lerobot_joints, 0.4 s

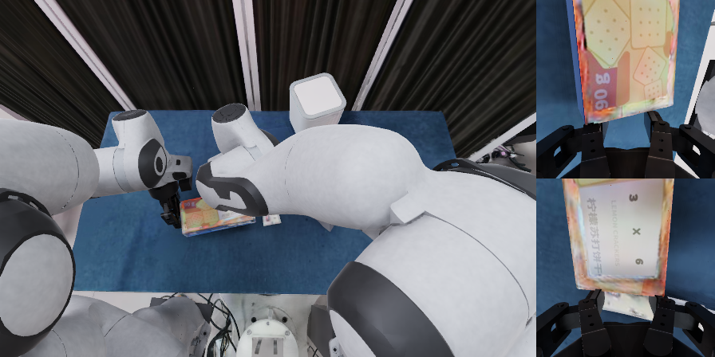R joints 32 19 10 -127 1 131 -112, 351 79 71, -25 -12 -96, 92 29 -27, 50. L joints -15 1 25 -155 -4 128 41, 280 291 69, -44 -12 -89, -85 -27 46, 40. Camera 116 -1 863, 36 6 -93, 10 -99 -2
{"right_j1.pos": 31.7, "right_j2.pos": 19.1, "right_j3.pos": 10.3, "right_j4.pos": -127.0, "right_j5.pos": 0.8, "right_j6.pos": 130.5, "right_j7.pos": -112.0, "right_grip.pos": 59, "left_j1.pos": -14.8, "left_j2.pos": 1.2, "left_j3.pos": 24.9, "left_j4.pos": -154.9, "left_j5.pos": -4.2, "left_j6.pos": 128.5, "left_j7.pos": 41.0, "left_grip.pos": 47}

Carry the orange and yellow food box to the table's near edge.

{"right_j1.pos": 31.6, "right_j2.pos": 4.8, "right_j3.pos": 13.3, "right_j4.pos": -141.2, "right_j5.pos": 8.7, "right_j6.pos": 133.4, "right_j7.pos": -110.0, "right_grip.pos": 59, "left_j1.pos": -15.6, "left_j2.pos": -15.0, "left_j3.pos": 22.3, "left_j4.pos": -164.7, "left_j5.pos": 2.1, "left_j6.pos": 125.1, "left_j7.pos": 34.4, "left_grip.pos": 47}
